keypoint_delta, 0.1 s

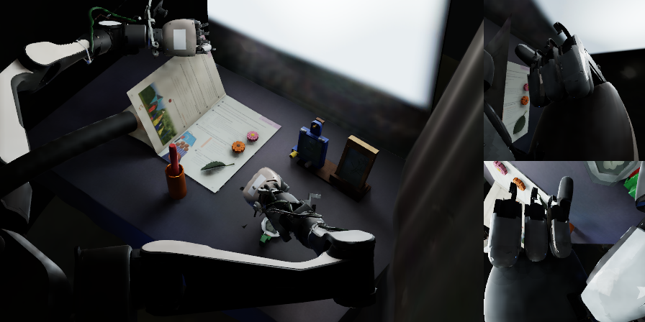R 87 1062 674, 3 100 -5, 48 -5 -88, 69, tips 19 117 76, 21 23 85, 9 71 10, 26 66 -2, 39 65 -17. L -124 938 1138, 33 91 26, 94 -30 -14, 27, tips 37 -90 76, 35 -33 80, 25 -66 19, 40 -65 2, 52 -63 -12. Camera 1119, 0 79 62, 100 0 0

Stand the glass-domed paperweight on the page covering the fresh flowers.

R500507499502500497498501505t500499500i500501500l500500500 L510496493489506494497500495t500500500i500500500
